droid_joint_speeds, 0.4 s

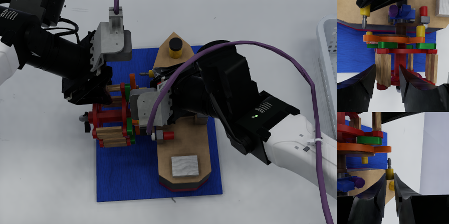R joints 39 93 60 4 -21 -67, 352 24 162, 40 80 -45, 67 8 74, 12. L joints -16 101 86 -59 44 58, 323 111 161, 0 -73 -69, -99 -11 11, 35. Camera 4 4 860, 37 0 -93, 2 -100 1

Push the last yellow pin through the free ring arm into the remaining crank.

[0.00, 0.00, 0.00, 0.00, 0.00, 0.00, 1.00, 0.00, 0.00, 0.00, 0.00, -0.01, -0.01, 0.58]
